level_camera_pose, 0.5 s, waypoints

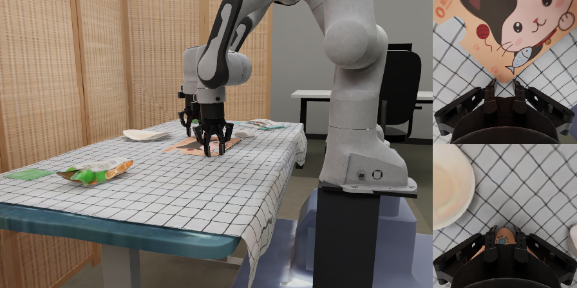R -87 257 1476, -1 100 4, 92 -1 38, 38. L -7 266 1178, 5 100 -2, 91 -4 41, 38. Camera 286, 0 20 98, 100 0 0
R478564619499600504592499538038 L498567544505600498591496541038

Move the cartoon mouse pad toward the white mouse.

R479565613501600500592499539038 L497565550500600500592499539038
